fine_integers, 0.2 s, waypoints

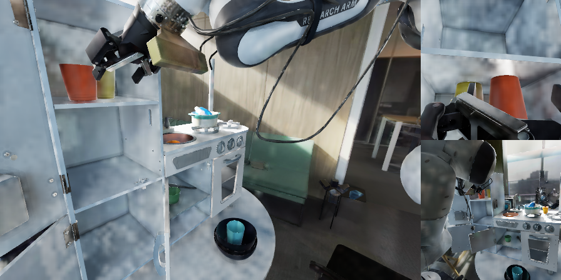R 587 284 654, 73 26 -63, -31 95 3, 87. Camera 131 413 643, 71 -65 -27, -67 -75 4
58716,28397,65358,-3372,22406,2000,8742

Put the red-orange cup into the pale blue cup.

61939,29291,71768,-3499,20444,2279,8732
